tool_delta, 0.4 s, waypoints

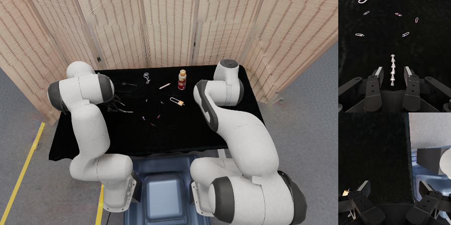R 230 843 509, 2 100 -5, -5 -5 -100, 85. L -327 1073 679, 69 72 -6, -8 -1 -100, 38. Camera 1131, 0 86 51, 100 0 0

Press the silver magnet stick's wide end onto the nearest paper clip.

L490495542500503500501
